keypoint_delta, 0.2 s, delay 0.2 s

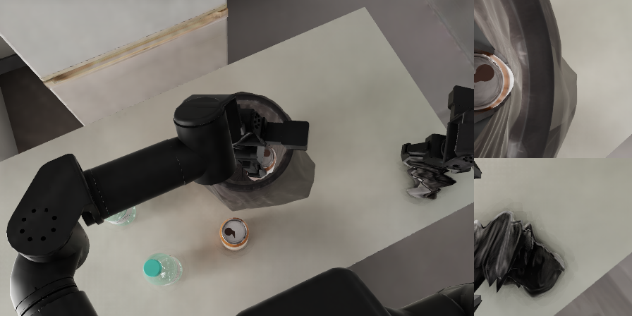R 443 982 263, 0 100 0, 97 0 -24, 106. L 53 898 255, 31 95 -4, -14 0 -99, 58. Camera 1050, 0 96 27, 100 0 0

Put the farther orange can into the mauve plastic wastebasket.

L501524500500500505499500494
